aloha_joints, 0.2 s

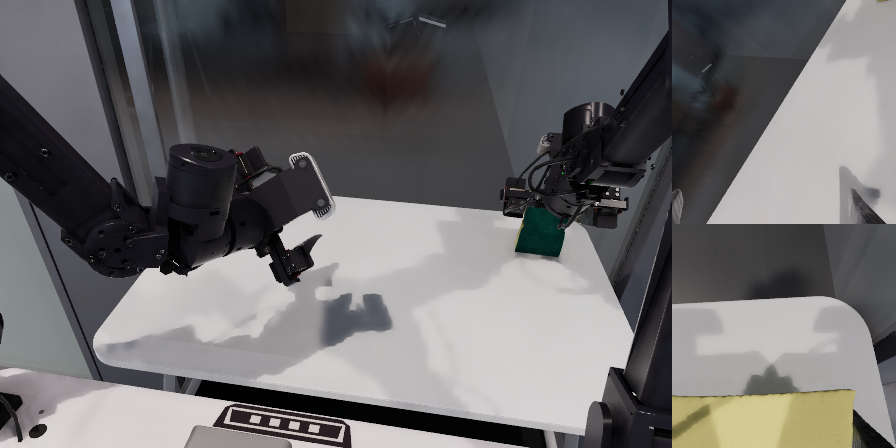R joints -3 106 57 6 0 0, 467 -329 74, 68 -5 -73, -6 -100 1, 82. L joints -56 85 24 47 -32 42, 288 32 158, 87 -40 -29, -48 -53 -70, 87. Camera -233 -99 492, 82 13 -56, 16 -99 1
[-0.969, 1.488, 0.417, 0.821, -0.564, 0.736, 0.99, -0.045, 1.854, 0.987, 0.101, 0.001, -0.004, 0.94]

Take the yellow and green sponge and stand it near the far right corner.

[-0.969, 1.488, 0.417, 0.821, -0.564, 0.736, 1.00, -0.045, 1.854, 0.987, 0.101, 0.002, -0.004, 1.00]
